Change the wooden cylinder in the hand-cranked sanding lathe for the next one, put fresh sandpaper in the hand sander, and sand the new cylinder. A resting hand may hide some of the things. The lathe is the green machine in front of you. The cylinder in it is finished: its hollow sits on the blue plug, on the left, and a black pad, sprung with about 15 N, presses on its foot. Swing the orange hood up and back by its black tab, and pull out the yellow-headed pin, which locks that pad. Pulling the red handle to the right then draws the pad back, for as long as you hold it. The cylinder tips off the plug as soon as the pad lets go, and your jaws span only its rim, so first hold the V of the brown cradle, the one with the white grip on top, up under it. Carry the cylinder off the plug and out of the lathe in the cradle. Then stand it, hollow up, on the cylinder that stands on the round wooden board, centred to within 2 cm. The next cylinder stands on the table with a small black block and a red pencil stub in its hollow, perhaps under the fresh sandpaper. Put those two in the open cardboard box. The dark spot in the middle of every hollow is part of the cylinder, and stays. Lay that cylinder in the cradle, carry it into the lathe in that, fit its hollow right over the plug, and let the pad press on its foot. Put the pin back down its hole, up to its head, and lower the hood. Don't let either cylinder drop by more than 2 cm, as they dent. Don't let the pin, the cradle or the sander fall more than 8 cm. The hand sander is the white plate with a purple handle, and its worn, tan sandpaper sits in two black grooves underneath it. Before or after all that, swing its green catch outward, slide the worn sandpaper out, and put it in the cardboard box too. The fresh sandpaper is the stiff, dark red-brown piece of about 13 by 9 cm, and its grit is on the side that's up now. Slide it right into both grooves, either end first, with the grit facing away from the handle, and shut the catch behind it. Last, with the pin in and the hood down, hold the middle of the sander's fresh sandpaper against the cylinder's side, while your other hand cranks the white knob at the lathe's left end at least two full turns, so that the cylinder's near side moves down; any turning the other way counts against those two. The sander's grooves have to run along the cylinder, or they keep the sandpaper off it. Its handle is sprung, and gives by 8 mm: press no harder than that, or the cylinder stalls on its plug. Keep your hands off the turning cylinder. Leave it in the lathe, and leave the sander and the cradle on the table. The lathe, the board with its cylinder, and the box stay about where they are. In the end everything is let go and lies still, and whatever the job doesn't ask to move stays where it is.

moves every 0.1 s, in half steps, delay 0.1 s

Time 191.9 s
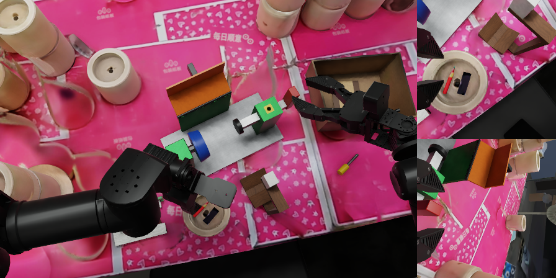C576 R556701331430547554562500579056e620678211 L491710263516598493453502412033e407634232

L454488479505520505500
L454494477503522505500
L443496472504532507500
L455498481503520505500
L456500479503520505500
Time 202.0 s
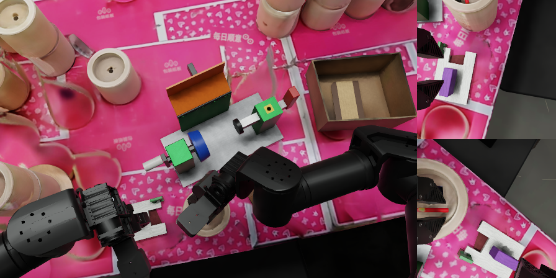C576 R493726256476594475428500569017e592660272 L455710247500600500409500458033e390625203

R500502500500500500487
R500502500500500500495
R500500500500500500495
R500500500500500500495
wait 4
R500492500
R500484500
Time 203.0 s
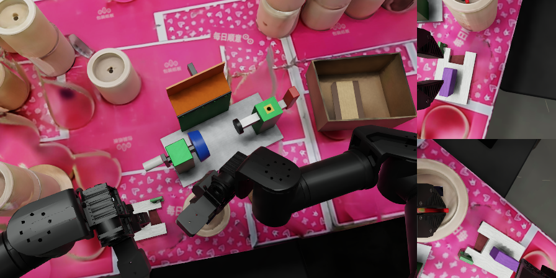C576 R493726256477594475427500569006e592659273 L455710247500600500409500458033e390625203

R500460500
R501442502
R507426512
R516420520
R527414533
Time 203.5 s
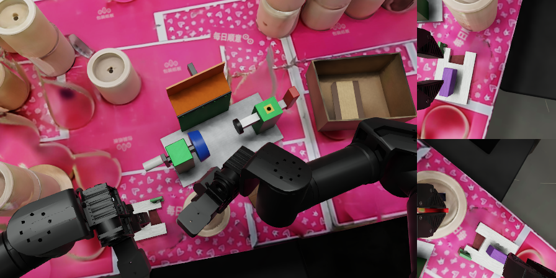C576 R496712257477594474427501568006e593654275 L455710247500600500409500458033e390625203

R534412539
R541410546
R542408547
R541412546
R537418544
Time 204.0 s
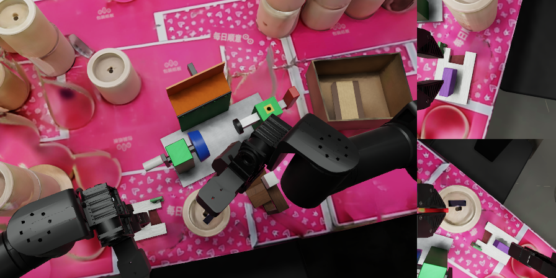C576 R506690266477594474427501568006e601643278 L455710247500600500409500458033e390625203

R526440531
R515460522e521458505
R508482510e514470503
R504492511
hold
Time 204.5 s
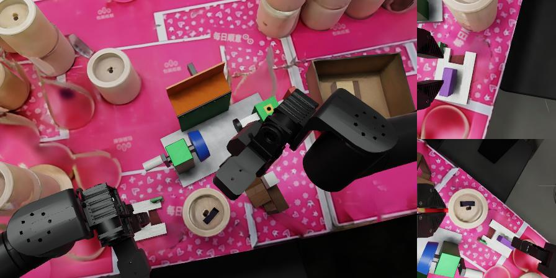C576 R510681270477594475427500569006e607636278 L455710247500600500409500458033e390625203

hold
R504504511498504500495e505504497
R512512536491516502495e522512487
R529526570483532504495e544524469
R556542603476546507495e562530453
R592560626474558506495e576528440
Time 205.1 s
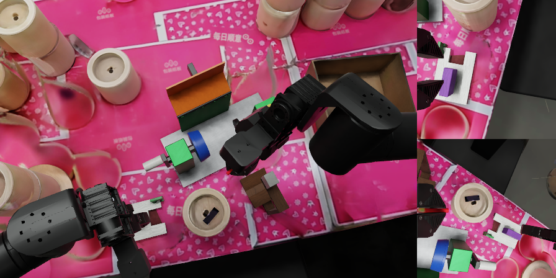C576 R514684280471591472438504578006e613638274 L455710247500600500409500458033e390625203

R634574640475566502495e582518429
R673582639477568501495e583504425
R704580628482568498495e577488424
R724568612487566493495e570474430
R721550591494560490495e557466441
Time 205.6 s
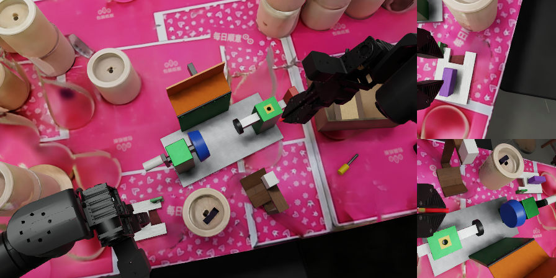C576 R558703316453586480494520598006e633639257 L455710247500600500409500458033e390625203

R700532569498548491495e544464453
R657516547500536492495e530468468
R599508525501522494495e517478481
R539502509500508498495e506490491
R508502500
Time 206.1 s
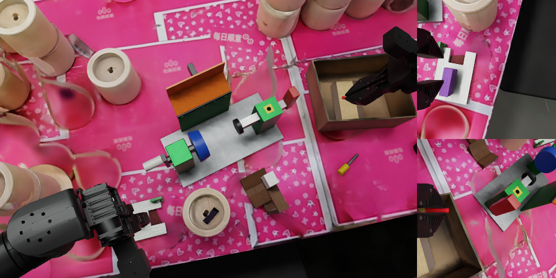C576 R591707327454588492521519596006e641633248 L455710247500600500409500458033e390625203

hold
hold
hold
R503514513504502501495e495508503
R512550544510506500495e486532509
R521598569516508502495e469560517
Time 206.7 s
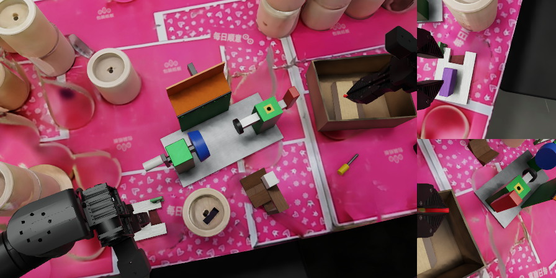C576 R593710331454589497523515596006e639636249 L455710247500600500409500458033e390625203

R518632574520508503495e458576523
R515642561518508500495e449576523
R505628538513506497495e452566520
R500584518507502497495e466542513
R497536505e484518507
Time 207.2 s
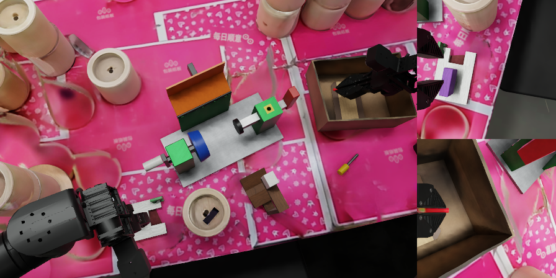C576 R596740345455588512527501596006e630649253 L455710247500600500409500458033e390625203

R499508504
hold
hold
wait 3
R498506500
R498514500
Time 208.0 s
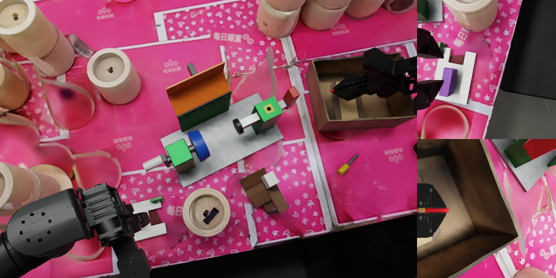C576 R596741345455588512527500596006e629651254 L455710247500600500409500458033e390625203

R496514499
R496512501
R498512501
R498512501
R498512501
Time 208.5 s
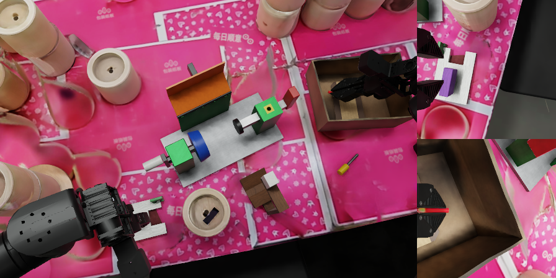C576 R595744345455588512527500596006e627653255 L455710247500600500409500458033e390625203

R498510501
R498508500
R498508500
R498508500
R498510500
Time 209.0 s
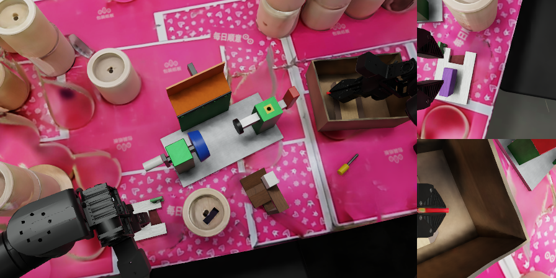C576 R595746345455588512527500596006e625654255 L455710247500600500409500458033e390625203

R500508502
R498508501
R498506501
R498508500
R498508500
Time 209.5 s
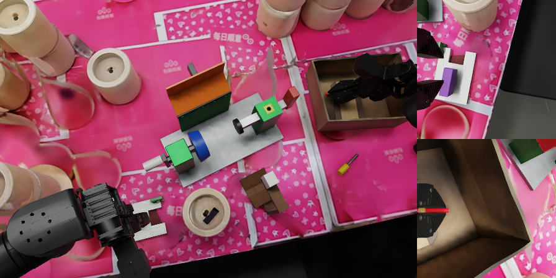C576 R594748346455588512527500596006e624655256 L455710247500600500409500458033e390625203

R498510500
R498506501
hold
hold
hold
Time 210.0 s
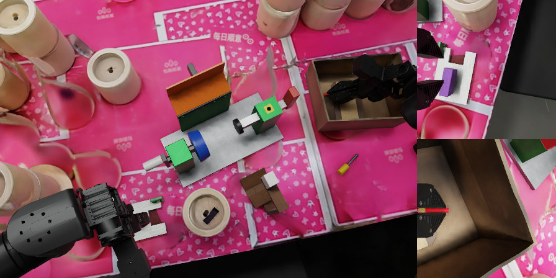C576 R594750346455588512527500596006e623656256 L455710247500600500409500458033e390625203

hold
R500500500500500500529
R500500500500500500529
R500500500500500500524
R500500500500500500509
hold
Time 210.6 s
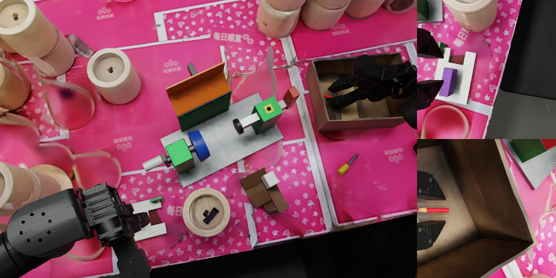C576 R594750346455588512527500596034e624656256 L455710247500600500409500458033e390625203

hold
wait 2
R502488499
R504476499
R513444499
R515422495
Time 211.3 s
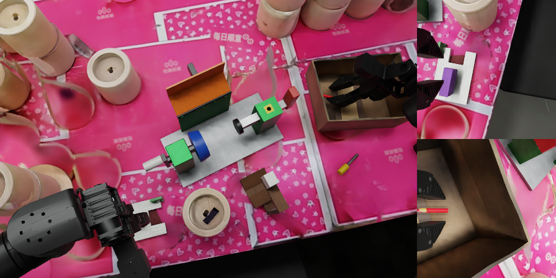C576 R594745345455588512527501596034e627653255 L455710247500600500409500458033e390625203

R517402498
R513398497
R508400500
R504408499
R500434500502500500496
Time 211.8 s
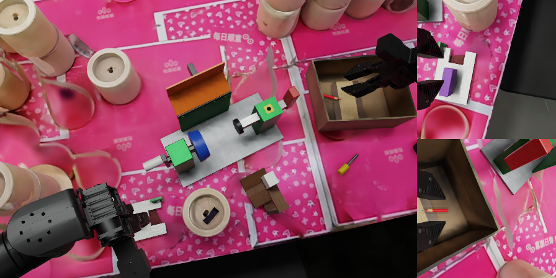C576 R597721345455588512527501596034e635642252 L455710247500600500409500458033e390625203

R501454502
R502480499
R502492499
hold
hold
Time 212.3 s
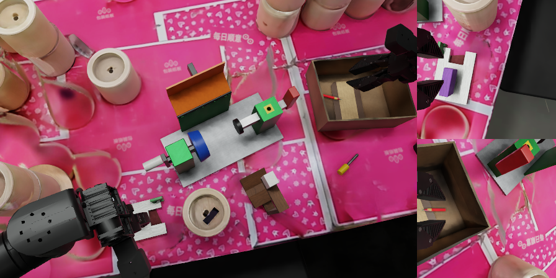C576 R597715345455588513527500596031e637638251 L455710247500600500409500458033e390625203

hold
R472486498500494500500e497498505
R402454489501480504500e490496516
R321414475506462510500e483490529
R278386448510450511500e479484538
R286380423511446507500e476478540
R329396415510452502500e479478536
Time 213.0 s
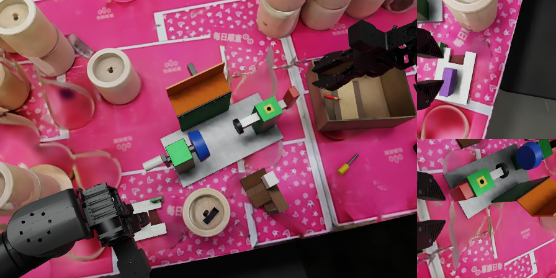C576 R557696335448585501496497600031e634636257 L455710247500600500409500458033e390625203

R396432437508468500500e486482524
R457470474504486499500e493492511
R491494496
hold
hold
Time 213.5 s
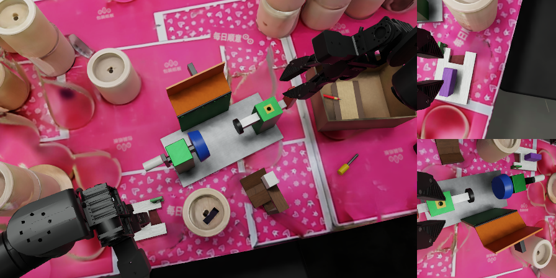C576 R544687327449586496482494598031e631634261 L455710247500600500409500458033e390625203

hold
R483514486499496498500e495506505
R443548446496486493500e477522517
R392586389493470486500e451542534
R357606331492456482500e426556546
R345600291494446482500e406560550
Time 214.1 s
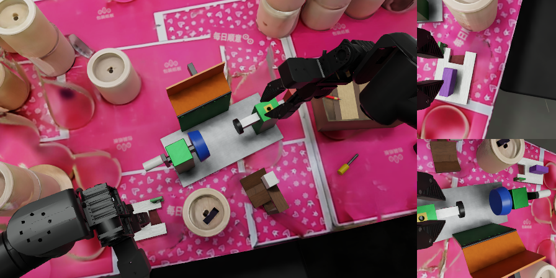C576 R527702308459590485466500594030e622640266 L455710247500600500409500458033e390625203

R357580269499440485500e395558547
R381554271507440489500e392550539
R413532293507448496500e401540528
R444514333506458499500e420528518
R472504399504474499500e448516511
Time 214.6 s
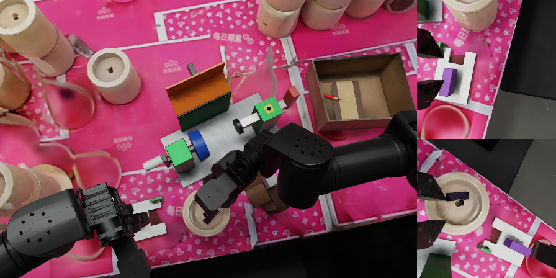C576 R502715261475594475431501572030e602651275 L455710247500600500409500458033e390625203

R490500457502488500500e476506505
R496500491
hold
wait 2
R500502500
R500508500
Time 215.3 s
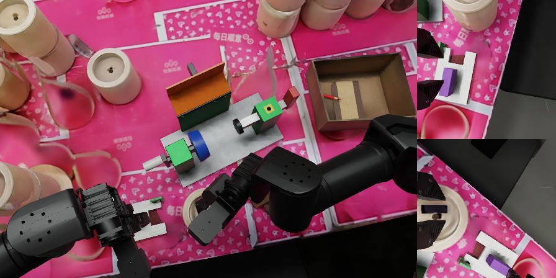C576 R499715252477594474425500566030e596653276 L455710247500600500409500458033e390625203

R500514500
R502520500
R502520500
R501516502
R501514502
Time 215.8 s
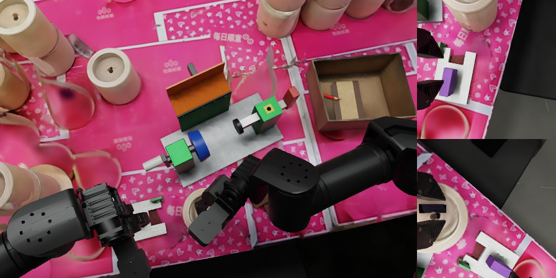C576 R499719252477594474425500566030e596654275 L455710247500600500409500458033e390625203

R502514500
R502514500
R502514500
R502512500
R502510500
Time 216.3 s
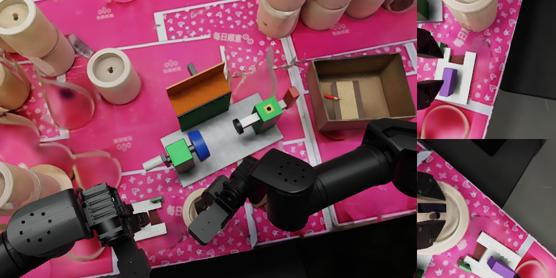C576 R499721252477594474425500566030e596654275 L455710247500600500409500458033e390625203

R501510502
R501512502
R504512501
R504512501
R502512500
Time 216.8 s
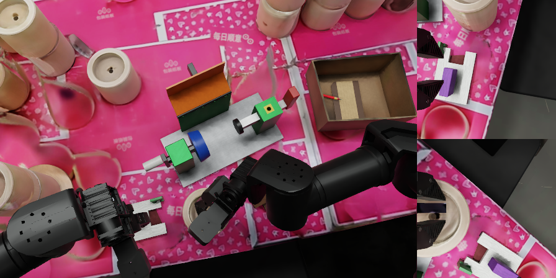C576 R499723252477594474425500566030e597655274 L455710247500600500409500458033e390625203

R502512500
R502508500
R502508500
R502510499
R502510499
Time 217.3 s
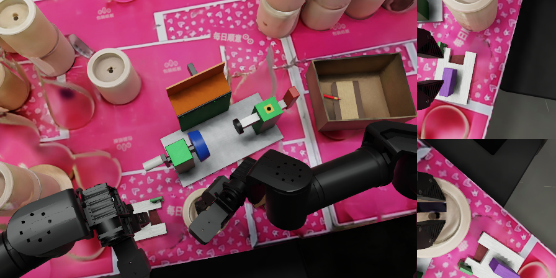C576 R499725253477594475425499566030e597656274 L455710247500600500409500458033e390625203

R505506497
R505506497
R505506497499500498470
R505506497499500498470
R502502499498500500480
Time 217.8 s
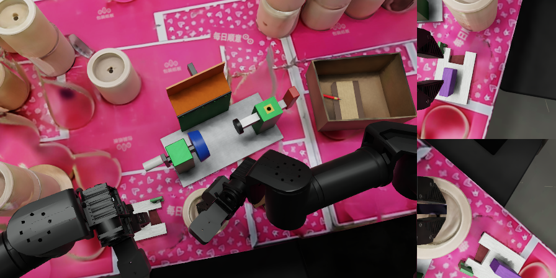C576 R499726253477594475425500566015e597656274 L455710247500600500409500458033e390625203

R500502498498500500486
R502502499500500500486
R502502500500502500486
hold
hold
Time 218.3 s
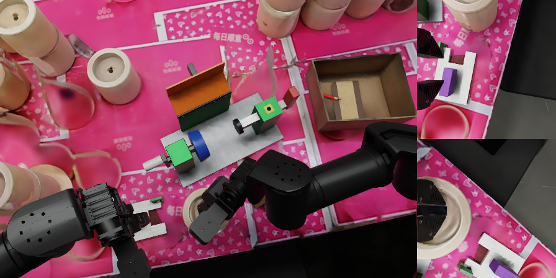C576 R499726252477594474425500566015e597656274 L455710247500600500409500458033e390625203

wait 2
R502490500
R502480500
R501450502
R503428507
R510414517
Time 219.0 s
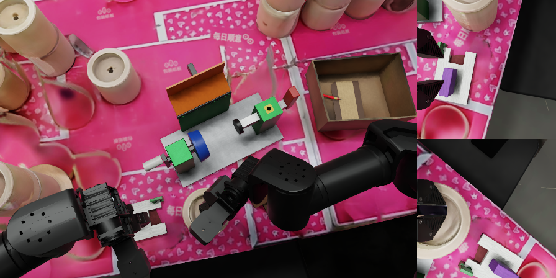C576 R500718252478594474425501567015e598653275 L455710247500600500409500458033e390625203

R521412525
R520432527
R515452522
R510476511
R501490506
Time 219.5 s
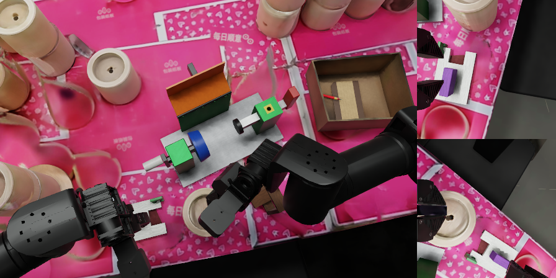C576 R505704257477594474426500567015e602647277 L455710247500600500409500458033e390625203

hold
hold
R504498517500502500490e509498498
R521502567496516499490e536498486
R555508636494534499490e574496466
R608512689494548499490e603488446
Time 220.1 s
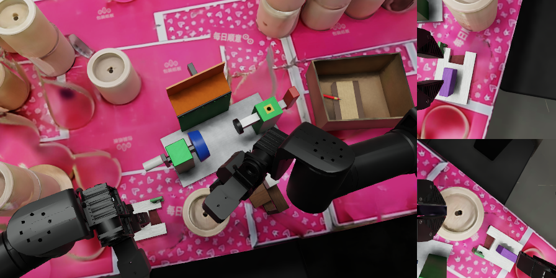C576 R509704269475593474432502574015e610645273 L455710247500600500409500458033e390625203

R669510718497556497490e619474431
R724498719500558492490e616456424
R757478693505554489490e602442423
R754460654511546488490e584436429
R714452605511534490490e560442444
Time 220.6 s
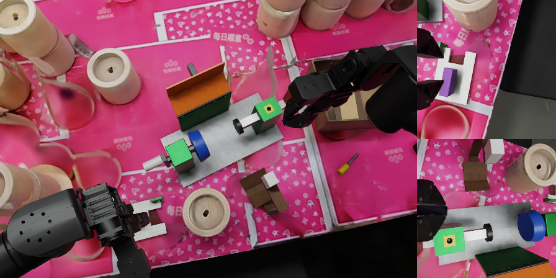C576 R562701318472595489471502596015e633636258 L455710247500600500409500458033e390625203

R637462557506518493490e532460466
R559484522503508497490e513484487
R512498503
hold
hold
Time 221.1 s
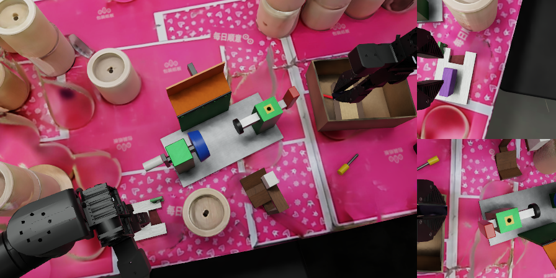C576 R580696325474596494479500598015e639630252 L455710247500600500409500458033e390625203

hold
R504508509500504500490e498506501
R517534533501512504490e493520504
R534572557502524509490e486538507
R559610565500536508490e480554506
R579636557499542506490e477564501
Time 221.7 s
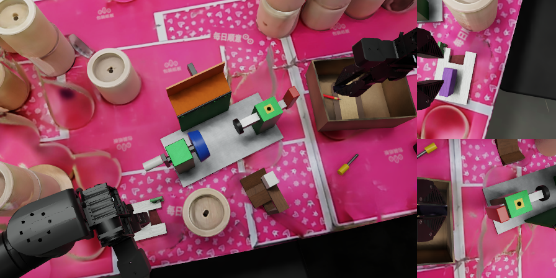C576 R587708336470595501495497600015e637636252 L455710247500600500409500458033e390625203

R594650536497544503490e477566495
R600650511493542503490e479560491
R588630492494534501490e482548490
R557584486496522499490e488532491
R521536490496508499490e495514497
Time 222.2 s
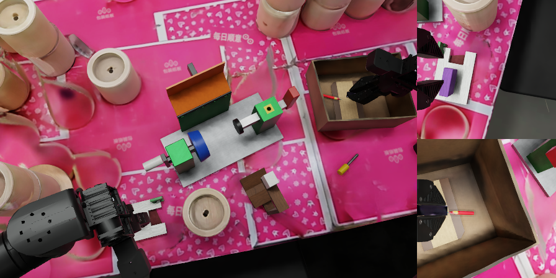C576 R607738341470595508525499597015e633648251 L455710247500600500409500458033e390625203

R502508499
hold
hold
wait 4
R500508500
R498514501
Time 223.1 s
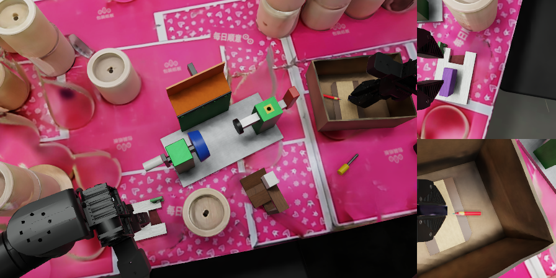C576 R609741340470595508527500596015e632649251 L455710247500600500409500458033e390625203

R498516500
R498512501
R500512502
R498512501
R498512501
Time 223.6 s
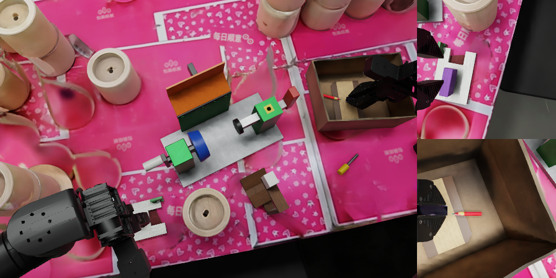C576 R608744340470595508527501596015e631651252 L455710247500600500409500458033e390625203

R500510502
R500510502
R500508500
R498508500
R498510500
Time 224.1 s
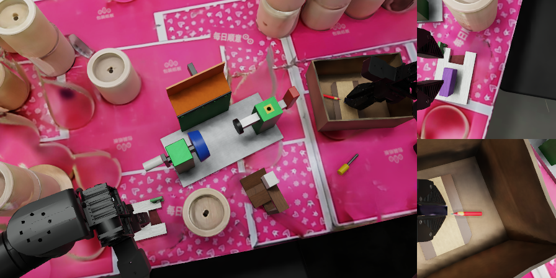C576 R608746340470595508527500596015e630652252 L455710247500600500409500458033e390625203

R498510500
R500508502
R500506502
R500508502
R500508502
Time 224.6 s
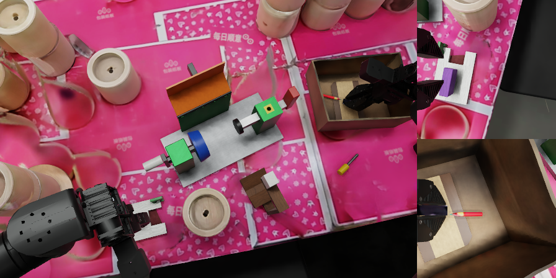C576 R608748340470595508527501596015e629653252 L455710247500600500409500458033e390625203

R500510502
R500506500
hold
hold
hold
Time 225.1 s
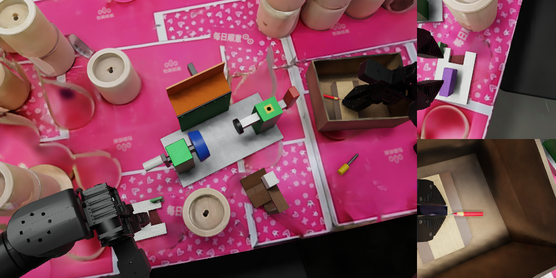C576 R607750340470595508527501596015e628654253 L455710247500600500409500458033e390625203

hold
R500498500500500500520
R500498502500500500520
R502498500500502500517
R502500500500502500507
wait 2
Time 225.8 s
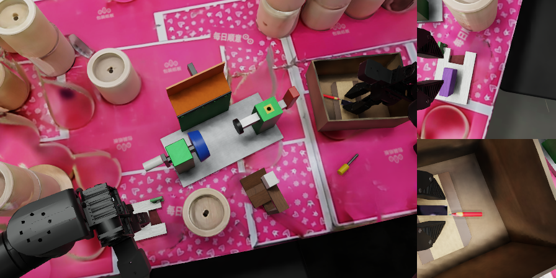C576 R607750340470595508528501596034e628654252 L455710247500600500409500458033e390625203

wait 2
R504486501
R504474499
R508440500
R511418496
R519398498502498499505
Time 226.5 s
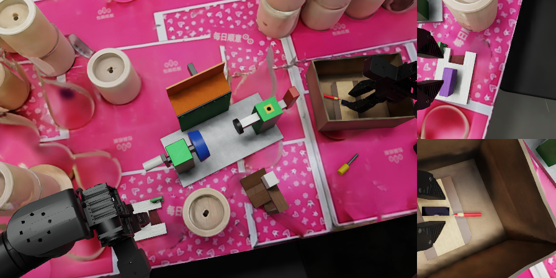C576 R609739340470595508528501596034e632648251 L455710247500600500409500458033e390625203

R520396494502498500505
R522394495500500500509
R524394495500500498507
R522392495502498499510
R524394493500498498507
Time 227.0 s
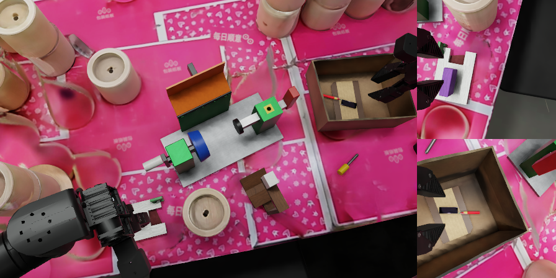C576 R613716339470595508528501596043e640635247 L455710247500600500409500458033e390625203

R524400493500500498509
R519404496500500500507
R517430498500500498506
R510456502
R502480499
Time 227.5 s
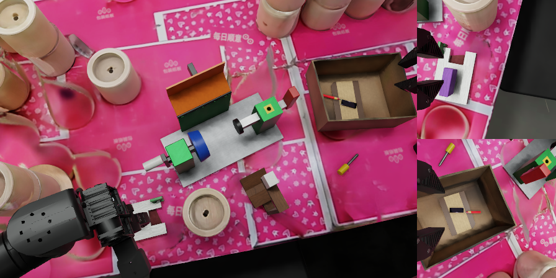C576 R618694337470595508528500596054e644621245 L455710247500600500409500458033e390625203

R500492500
hold
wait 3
R489504502501498502500e500504500
R462520504504496507500e498514501
R425542503507492512500e498528501
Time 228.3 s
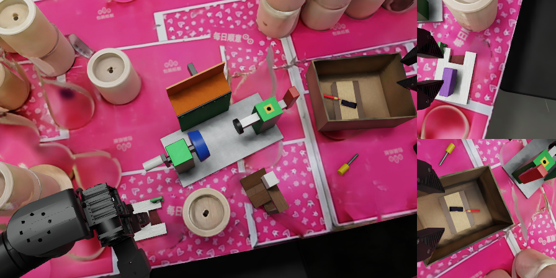C576 R617693338469595510527499596054e644621244 L455710247500600500409500458033e390625203

R390562497510488519500e496542501
R362568492512490527500e495552497
R348568483513494534500e494560488
R344558472514498538500e495566478
R352544465513506540500e496566464
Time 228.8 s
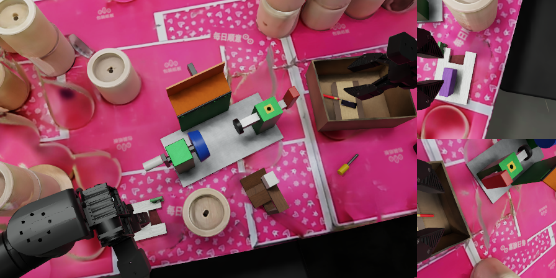C576 R586706339449584519523492597054e643632243 L455710247500600500409500458033e390625203

R369528461511516542500e498564454
R392514460509522541500e499558444
R422502465507528539500e500550438
R451494470504532534500e501540434
R472488477503532530500e500532436
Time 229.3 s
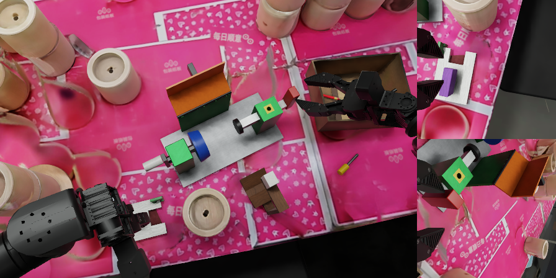C576 R559710332430557543548494587056e643647231 L455710247500600500409500458033e390625203

R500500500500500500500
R500500500500500500500
R512490517505504497500
hold
hold
